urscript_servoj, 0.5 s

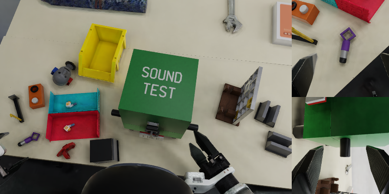R joints 26 -48 -1 -44 -39 -9 10, 220 -113 113, 79 56 -24, 31 -2 95, 52. L joints 22 54 38 20 -16 -15 -66, 167 370 50, 65 -33 -68, -64 -72 -26, 82. Camera 81 -3 683, 40 4 -92, 11 -99 0
servoj([0.4509, -0.8389, -0.0188, -0.7694, -0.6846, -0.1571, 0.1676]) # right
rq_move(93) # right
servoj([0.3838, 0.9352, 0.6669, 0.3521, -0.2796, -0.2656, -1.1591]) # left
rq_move(0) # left

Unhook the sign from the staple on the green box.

servoj([0.3925, -0.5698, 0.2849, -0.4435, -1.3317, -0.2881, -0.3577]) # right
rq_move(98) # right
